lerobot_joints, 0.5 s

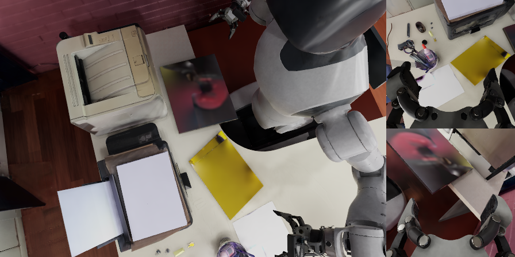R joints -160 -60 123 -87 -102 -13 -72, 66 -429 120, 82 50 -28, 57 -71 42, 121. L joints 121 -64 -164 -129 -3 -41 -82, 254 448 357, 75 -30 -59, -39 -92 -2, 121. Camera 439 215 1193, -8 -21 -98, -94 35 0
{"right_j1.pos": -160.2, "right_j2.pos": -59.9, "right_j3.pos": 122.8, "right_j4.pos": -87.2, "right_j5.pos": -102.4, "right_j6.pos": -13.2, "right_j7.pos": -71.6, "right_grip.pos": 100, "left_j1.pos": 120.8, "left_j2.pos": -63.9, "left_j3.pos": -164.0, "left_j4.pos": -129.2, "left_j5.pos": -2.9, "left_j6.pos": -40.6, "left_j7.pos": -81.8, "left_grip.pos": 100}

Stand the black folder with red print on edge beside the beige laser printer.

{"right_j1.pos": -143.8, "right_j2.pos": -65.9, "right_j3.pos": 114.7, "right_j4.pos": -79.7, "right_j5.pos": -122.1, "right_j6.pos": 16.8, "right_j7.pos": -76.1, "right_grip.pos": 100, "left_j1.pos": 120.8, "left_j2.pos": -63.9, "left_j3.pos": -164.0, "left_j4.pos": -129.2, "left_j5.pos": -2.9, "left_j6.pos": -40.6, "left_j7.pos": -81.8, "left_grip.pos": 100}
